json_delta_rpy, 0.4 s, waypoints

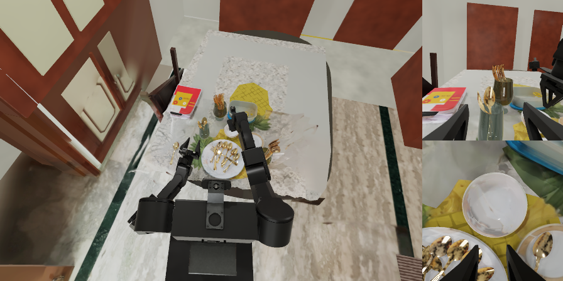R 597 -113 108, 21 7 -98, 28 -96 -1, 28. L 454 116 196, 94 -26 23, -28 -96 8, 56. Camera -132 13 1248, 49 1 -87, 4 -100 1

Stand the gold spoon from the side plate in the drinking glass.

{"right": {"position": {"x": -50.1, "y": -88.0, "z": -21.9}, "rotation": {"roll": -17.4, "pitch": 19.8, "yaw": -14.1}}, "left": {"position": {"x": -0.1, "y": -0.2, "z": -0.1}, "rotation": {"roll": -0.1, "pitch": -0.1, "yaw": 0.0}}}
